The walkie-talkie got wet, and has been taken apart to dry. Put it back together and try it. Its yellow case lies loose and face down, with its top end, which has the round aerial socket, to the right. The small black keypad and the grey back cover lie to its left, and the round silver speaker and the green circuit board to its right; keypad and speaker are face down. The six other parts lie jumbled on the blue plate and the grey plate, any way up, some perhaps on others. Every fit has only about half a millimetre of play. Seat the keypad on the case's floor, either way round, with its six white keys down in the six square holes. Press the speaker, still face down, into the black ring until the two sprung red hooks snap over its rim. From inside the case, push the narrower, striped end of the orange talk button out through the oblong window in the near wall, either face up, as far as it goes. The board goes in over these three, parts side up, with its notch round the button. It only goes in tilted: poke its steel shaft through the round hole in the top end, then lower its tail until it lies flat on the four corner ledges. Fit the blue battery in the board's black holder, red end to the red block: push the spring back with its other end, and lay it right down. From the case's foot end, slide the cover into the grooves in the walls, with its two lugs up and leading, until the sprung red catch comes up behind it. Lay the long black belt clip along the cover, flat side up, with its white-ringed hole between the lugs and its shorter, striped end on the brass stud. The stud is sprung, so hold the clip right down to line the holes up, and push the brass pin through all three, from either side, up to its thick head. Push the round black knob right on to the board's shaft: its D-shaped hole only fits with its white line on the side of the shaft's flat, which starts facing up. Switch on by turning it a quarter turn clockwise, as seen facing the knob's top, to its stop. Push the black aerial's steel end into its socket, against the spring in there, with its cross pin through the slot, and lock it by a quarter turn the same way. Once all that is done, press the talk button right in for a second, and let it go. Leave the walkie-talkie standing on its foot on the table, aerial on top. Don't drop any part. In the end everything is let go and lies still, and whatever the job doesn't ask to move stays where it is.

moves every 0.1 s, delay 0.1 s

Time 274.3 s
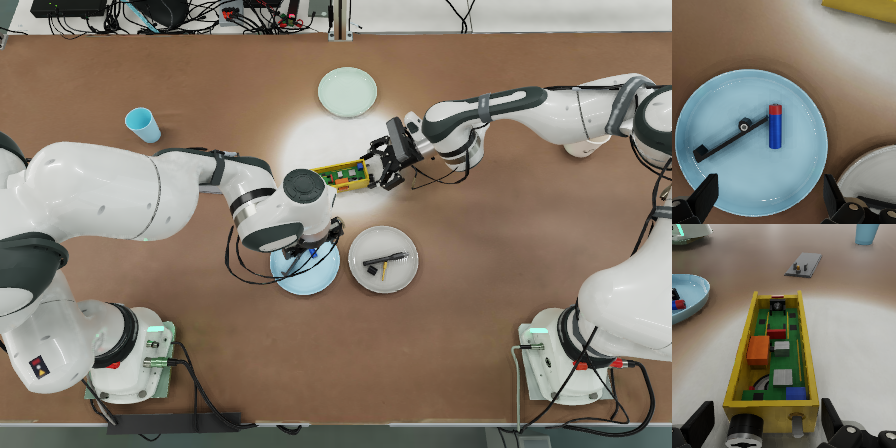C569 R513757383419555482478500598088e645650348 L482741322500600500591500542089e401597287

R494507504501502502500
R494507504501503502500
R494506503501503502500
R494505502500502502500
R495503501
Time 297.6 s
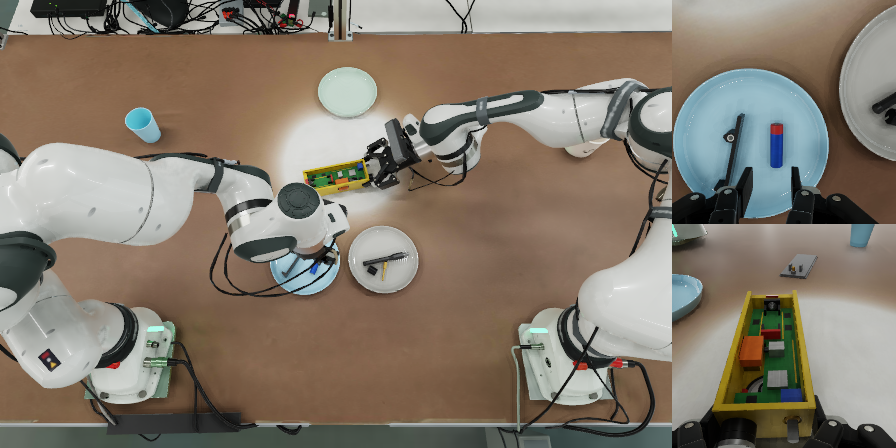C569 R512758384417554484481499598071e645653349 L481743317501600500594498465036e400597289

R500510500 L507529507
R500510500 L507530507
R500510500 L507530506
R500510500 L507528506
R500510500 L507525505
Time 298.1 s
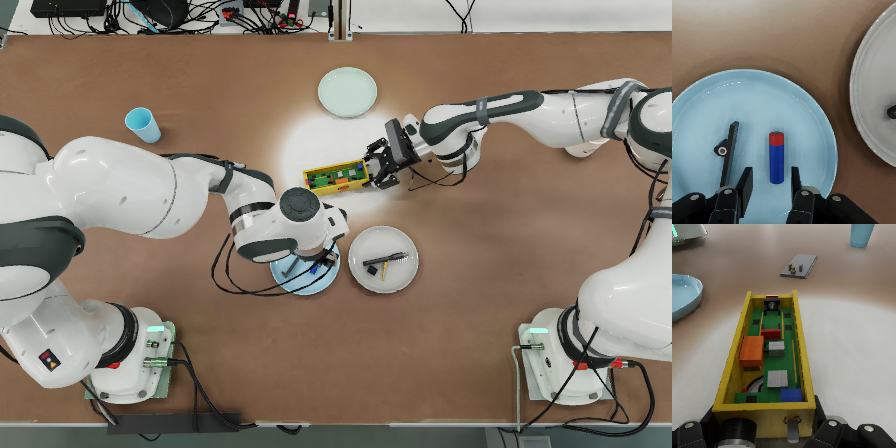C569 R512758384417554484481499598071e645653349 L481752317502600499593498463036e404600293

R500510500 L507522505
R500510500 L507519504
R500510500 L507516504
R500510500 L506514504
R500510500 L506512504
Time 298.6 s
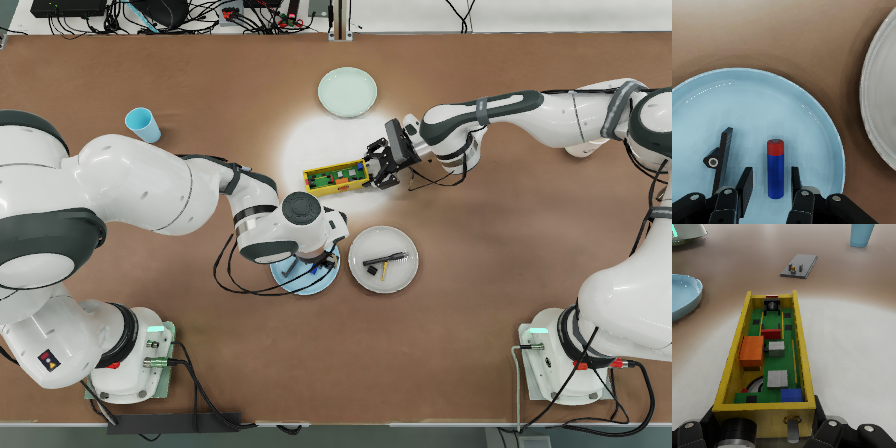C569 R512758384417554484481499598071e645653349 L481757317502600498593498463036e408603296

R500510500 L505512504
R500510500 L505511504
R500510500 L505511504
R500510500 L505510504
R500510500 L505509504
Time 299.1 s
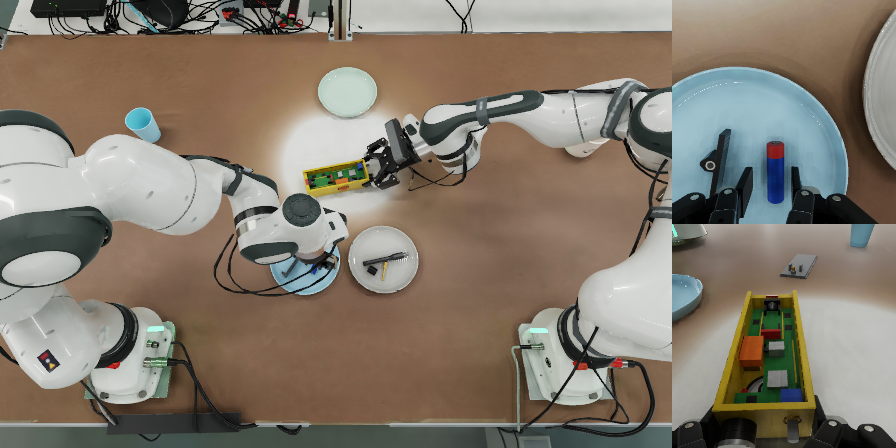C569 R512758384417554484481499598071e645653349 L481758317502600498593498463036e409603297

R500510500 L505508504
R500510500 L505508504
R500510500 L505507503
R500510500 L504506501
R500510500 L502503501
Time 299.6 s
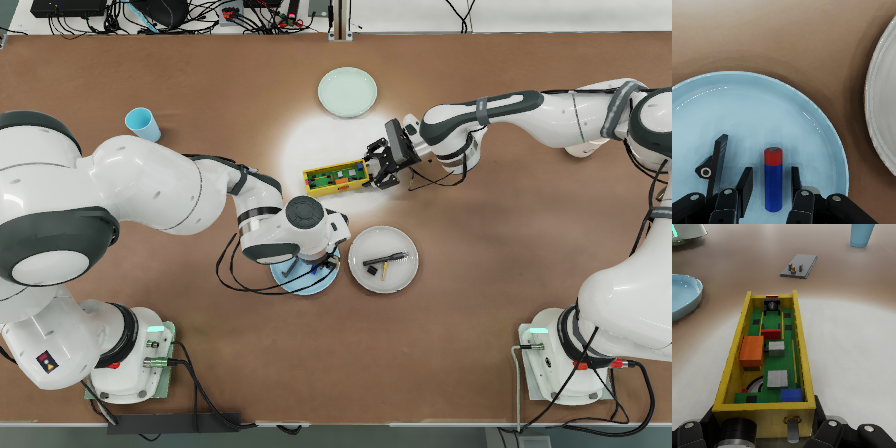C569 R512758384417554484481499598071e645653349 L482760318501600500593499464036e410604297

R500510500
R500510500
R500510500 L498498500
R500510500 L498498500
R500510500 L498498500
R500510500 L498498500
R500510500 L498498500
R500510500 L498498500
R500510500 L498498500
R500510500 L498498500
R500510500 L498498499
R500510500 L498498499
R500510500 L498498500
R500510500 L498498499
R500510500 L498498500
R500510500 L498498499
R500510500 L498498499
R500510500 L498498500
R500510500 L499498500
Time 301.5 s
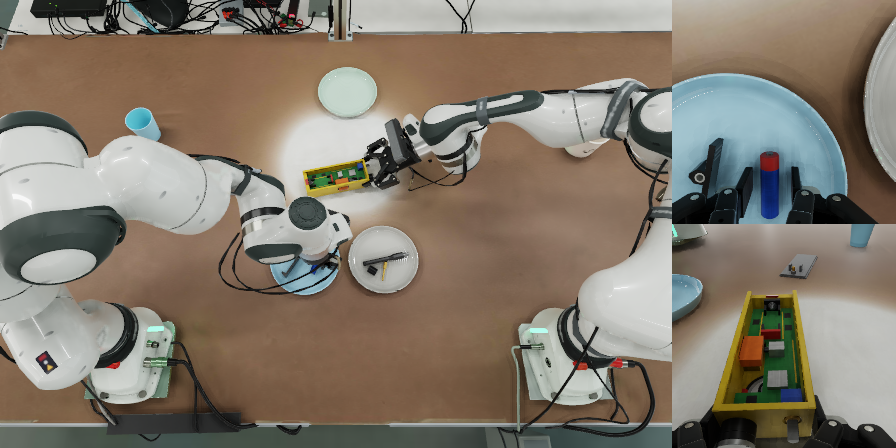C569 R512758384417554484481499598071e645653349 L483761318500600500593500464036e411605298

R500510500
R500510500
R500510500
R500510500 L500501499500501501464
R500510500 L500501499500501501464
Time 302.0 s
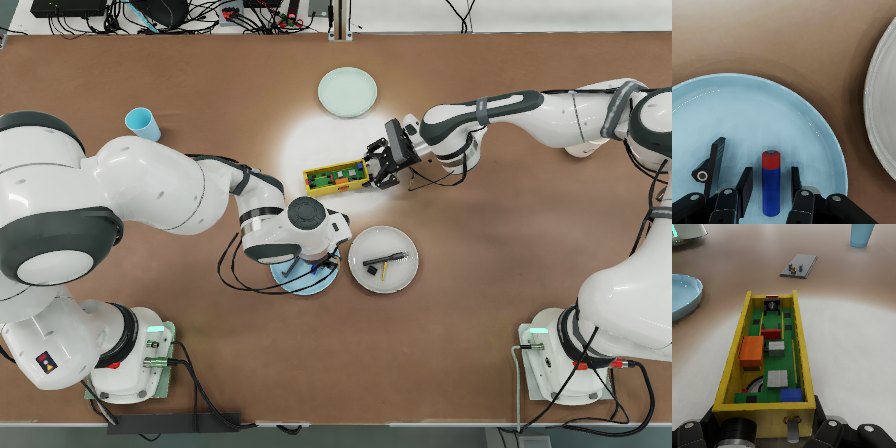C569 R512758384417554484481499598071e645653349 L482760318500600500593500464036e411605297

R500510500 L500500499500500501464
R500510500 L501500500500500500480
R500510500 L501500500500500500485
R500510500 L502500500500500500485
R500510500 L502500500500500500485
R500510500
R500510500
R500510500
R500510500
R500510500
R500510500
R500510500
R500510500
R500510500
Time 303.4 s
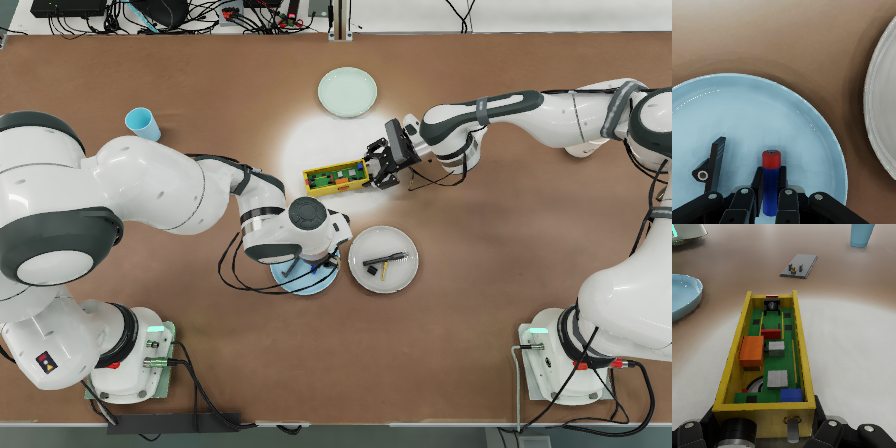C569 R512758384417554484481499598071e645653349 L483760318500600500593500464016e410604297

R500510500
R500510500
R500510500
R500510500 L500497499
R500510500 L500493499
R500510500 L500482500
R500510500 L500472501
R500510500 L499464511500505498490
R500510500 L499459520500509497490
R500510500 L499464540501519494490
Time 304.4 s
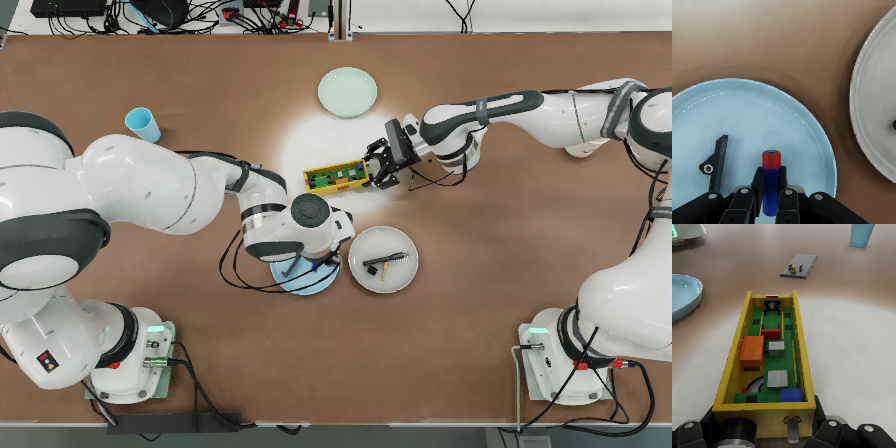C569 R512758384417554484481499598071e645653349 L484752320500600502592500460016e407602296

R500510500 L499470555502526493490
R500510500 L500480571503533491490
R500510500 L504487580504538489490
R500510500 L508491585505541488490
R500510500 L512495587506542488490
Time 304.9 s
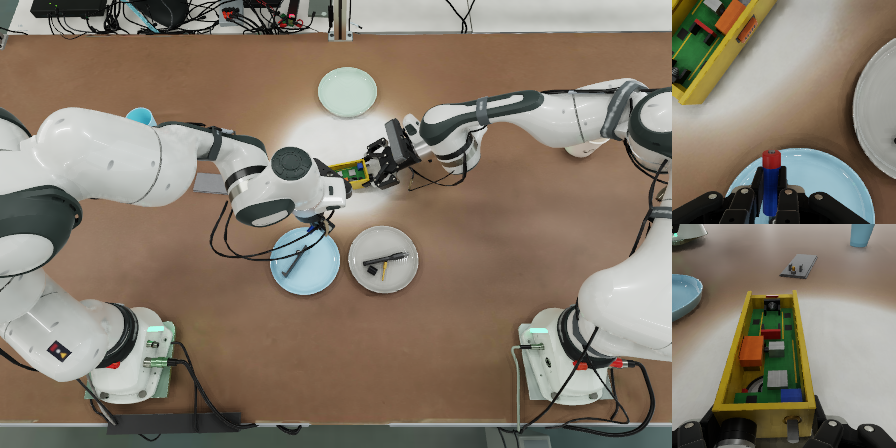C569 R512758384417554484481499598071e645653349 L483742347511599506567498426016e399601301

R500510500 L516502582506540488490
R500510500 L520507577506538488490
R500510500 L520514561505531489490
R500510500 L520518548504525491490
R500510500 L518520529502516493490
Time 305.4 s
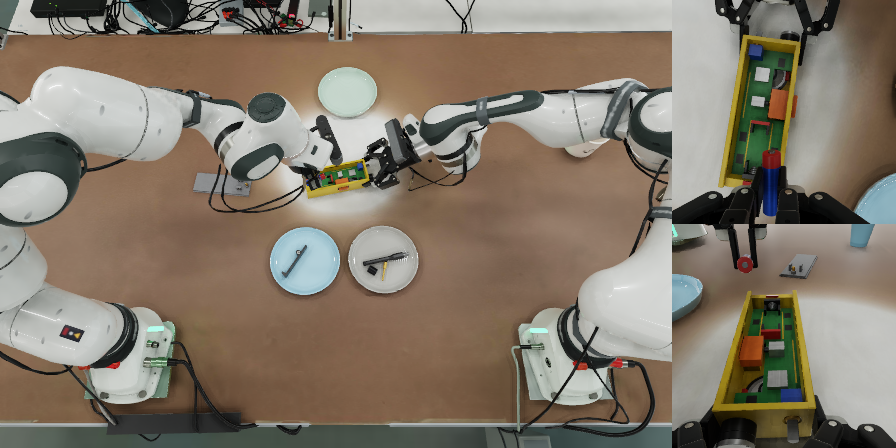C569 R512758384417554484481499598071e645653349 L484741374523597507528501404016e394605314

R500510500 L516519516501510495490
R500510500 L514514508501506495490
R500510500 L511509504501504496490
R500510500 L508505504501503496490
R500510500 L507504504501503497490
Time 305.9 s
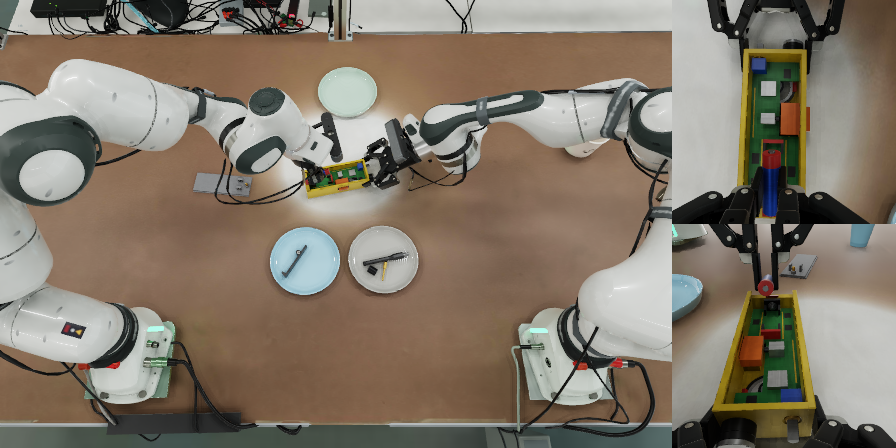C569 R512758384417554484481499598071e645653349 L487744377526596506522501402016e394610320

R500510500 L506504504501503497490
R500510500 L505504504500502497490
R500510500 L505505504
R500510500 L503505503
R500510500 L503504502
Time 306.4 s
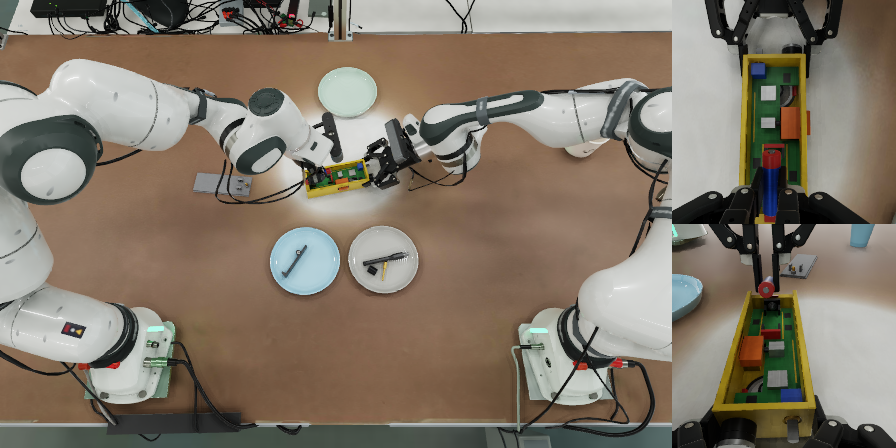C569 R512758384417554484481499598071e645653349 L488745378528596507520501402016e394611321

R500510500 L502502501
R500510500
R500510500 L501498499
R500510500 L500498498
R500510500 L499498498
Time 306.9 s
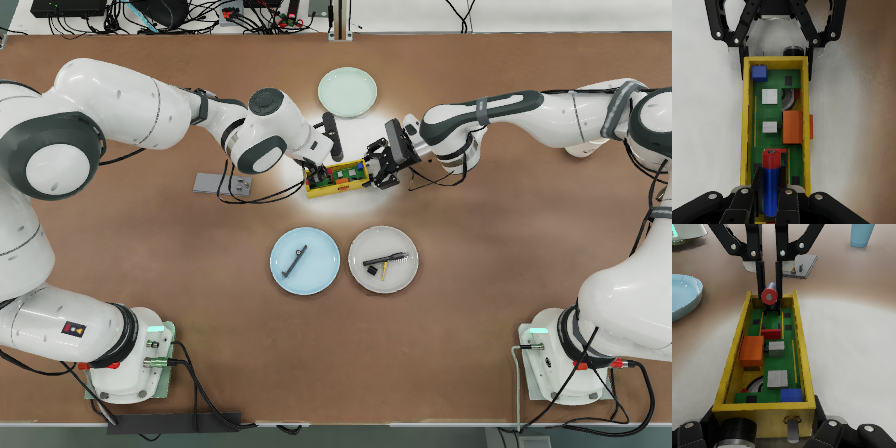C569 R512758384417554484481499598071e645653349 L489746379529596506519500402016e394612322

R500510500 L498499498
R500510500 L498499499
R500510500 L497499499
R500510500 L497499499
R500510500 L497499499
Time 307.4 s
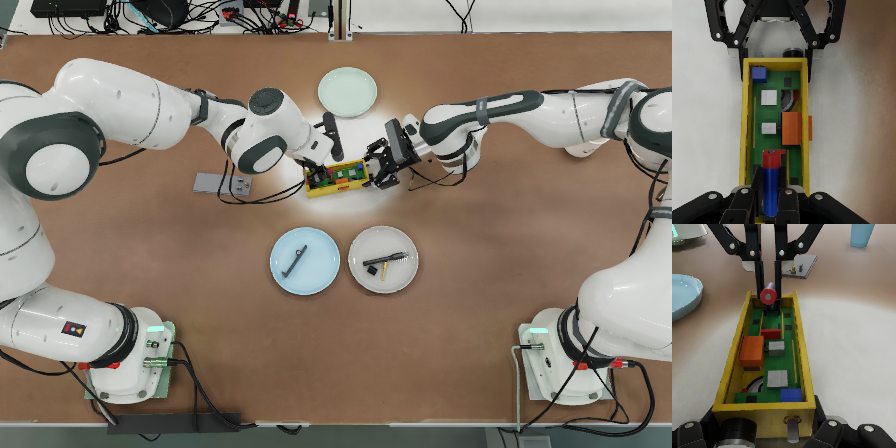C569 R512758384417554484481499598071e645653349 L489746379529596506520500402016e394612322

R500510500 L497499499
R500510500 L497499499
R500510500 L497499499
R500510500 L497499499
R500510500 L497499499
R500510500 L498499499
R500510500 L499502500
R500510500 L500505501
R500510500 L500509501
R500510500 L501513501
R500510500 L502515501
R500510500 L504516501
R500510500 L505516501
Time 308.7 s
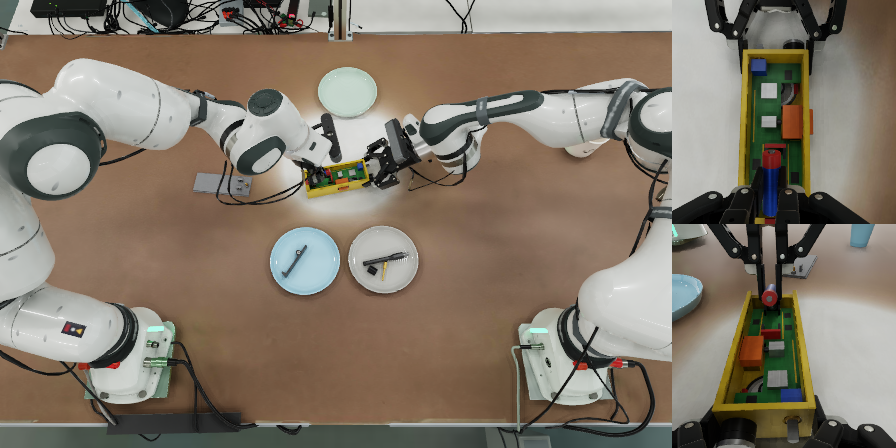C569 R512758384417554484481499598071e645653349 L487747378528596505520500402016e394612323

R500510500 L506516501
R500510500 L507515502
R500510500 L507514502
R500510500 L507513502
R500510500 L507512502
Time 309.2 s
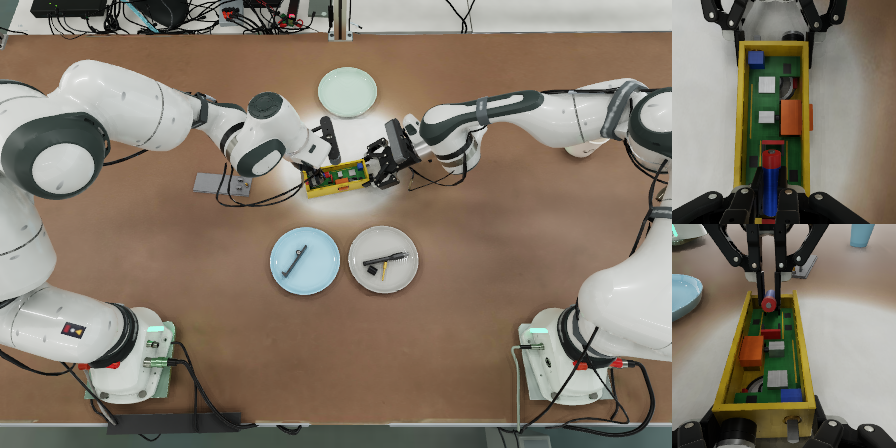C569 R512758384417554484481499598071e645653349 L486750378527596505520499402016e395613323

R500510500 L507511502
R500510500 L508511503
R500510500 L508511503
R500510500 L508511503
R500510500 L508511503
R500510500 L508512503
R500510500 L508512503
R500510500 L507511503
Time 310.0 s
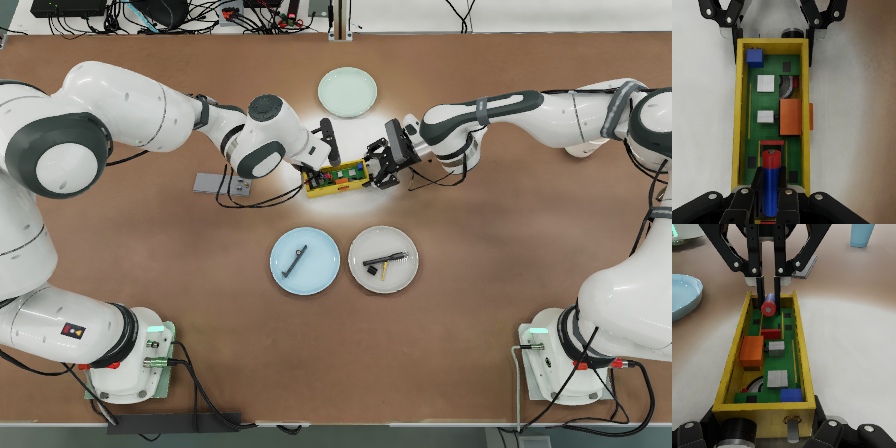C569 R512758384417554484481499598071e645653349 L487751378528596505520500402016e396614324

R500510500 L505510503
R500510500 L504509503
R500510500 L503509503
R500510500 L501507502
R500510500 L500504501500498499490
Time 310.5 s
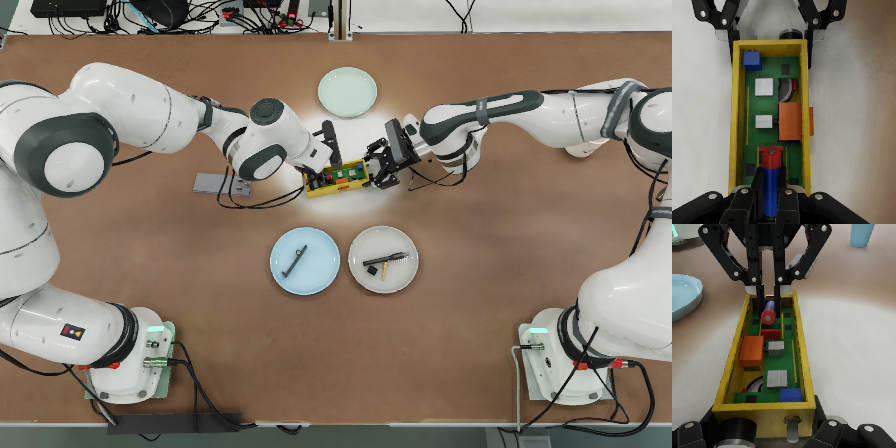C569 R512758384417554484481499598071e645653349 L488754378529596506519500402016e397615325

R500510500 L498501500
R500510500 L497500500
R500510500 L496500499
R500510500 L494500498
R500510500 L492500498
R500510500 L490500497
R500510500 L488500497
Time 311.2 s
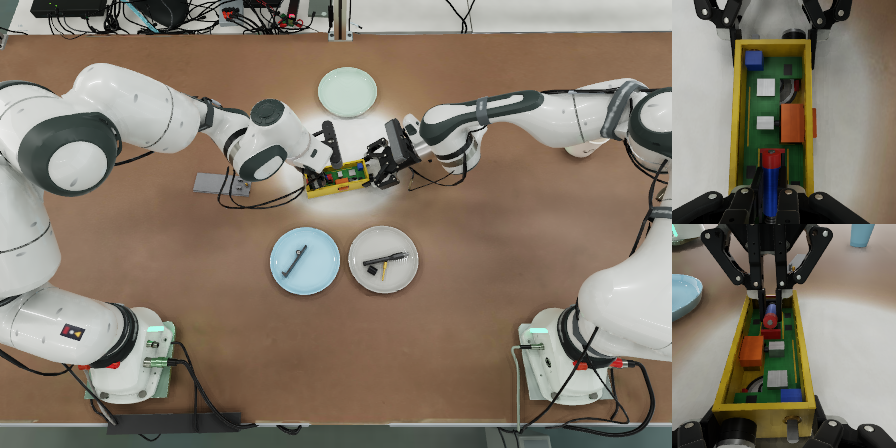C569 R512758384417554484481499598071e645653349 L488754378529595506520500402016e397616325

R500510500 L486500497
R500510500 L484500496
R500510500 L482500496
R500510500 L480500495
R500510500 L478501495
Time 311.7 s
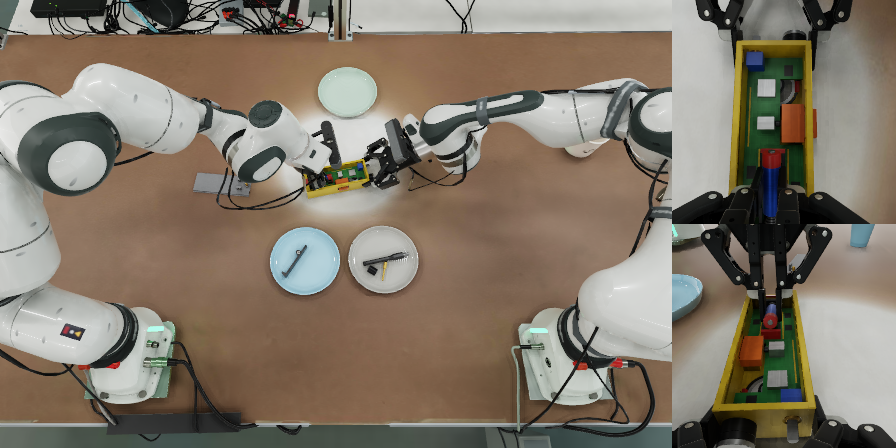C569 R512758384417554484481499598071e645653349 L488754378531595507520501402016e396616325

R500510500 L476501494
R500510500 L474501494
R500510500 L472501493
R500510500 L470501493
R500510500 L468501493
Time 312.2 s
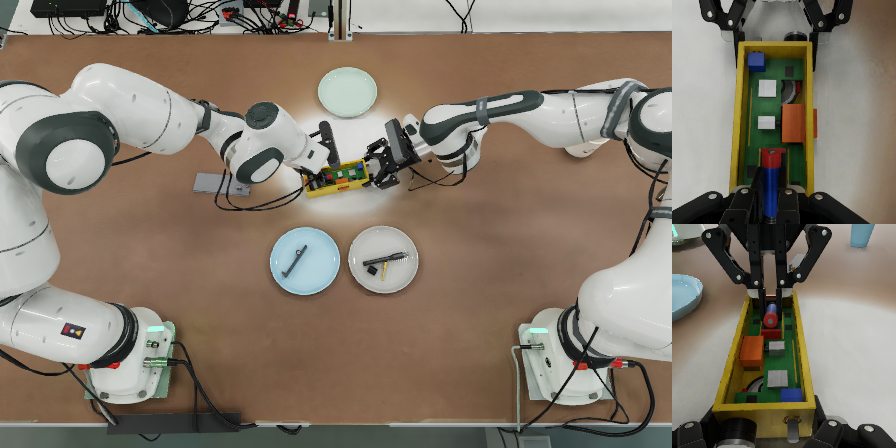C569 R512758384417554484481499598071e645653349 L488754378532594508521501402016e396616326

R500510500 L469501492499501503490
R500510500 L469501493499501503490
R500510500 L470502493499502504490
R500510500 L470502493499502504490
R500510500 L471502493499502504490
